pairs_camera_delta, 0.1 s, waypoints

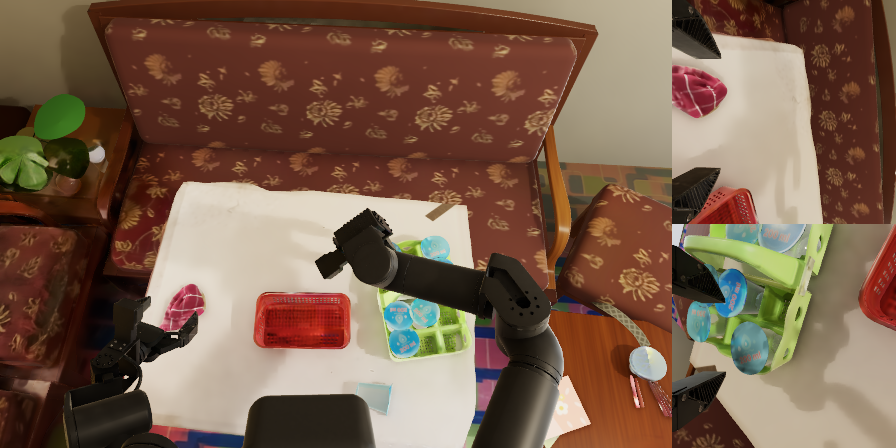R 130 61 1182, 37 21 90, -47 -80 38, 75. L -352 177 1100, 25 -42 87, 95 27 -14, 108. Camera 1220, 0 -45 -90

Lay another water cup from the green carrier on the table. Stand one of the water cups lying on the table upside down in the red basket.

R: position x=+0 y=-6 z=+14 rotation rx=+0.2 ry=+1.5 rz=-2.0 grip=+1
